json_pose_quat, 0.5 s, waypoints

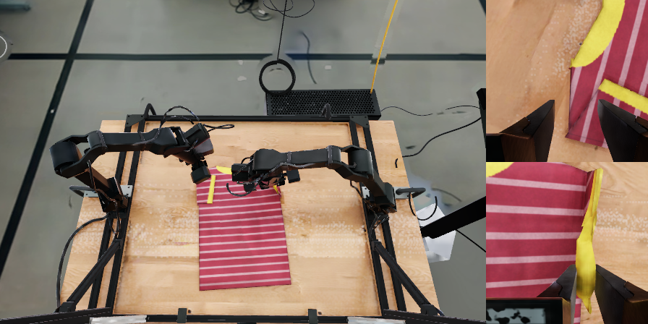R 73 -93 76, 21 -22 -95, 14 -96 25, 12. L 146 160 75, 13 -34 -93, -93 -36 0, 31. Camera -285 10 1033, 41 0 -91, 1 -100 0
{"right": {"position": [0.073, -0.093, 0.076], "rotation": [0.118, 0.985, 0.083, 0.097], "gripper": 0.012}, "left": {"position": [0.146, 0.160, 0.075], "rotation": [0.103, 0.812, -0.554, 0.153], "gripper": 0.031}}

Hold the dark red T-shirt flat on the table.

{"right": {"position": [0.071, -0.078, 0.066], "rotation": [0.152, 0.978, 0.110, 0.091], "gripper": 0.032}, "left": {"position": [0.147, 0.160, 0.072], "rotation": [0.107, 0.807, -0.560, 0.154], "gripper": 0.032}}
